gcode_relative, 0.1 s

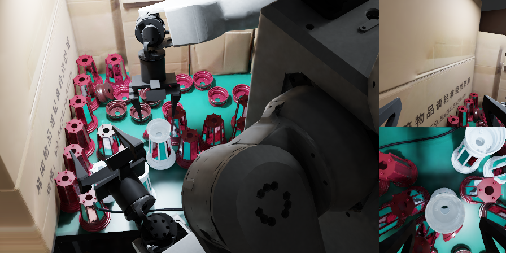R 473 41 175, -36 21 -91, 49 87 0, 73. L 359 245 344, 98 1 20, 0 -100 3, 89. Camera -196 434 1109, 50 -37 -79, -59 -81 0

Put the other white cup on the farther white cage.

T1 G91 G1 X2.7 Y-1.7 Z11.6 A0.0 B0.0 C0.0 S74.2
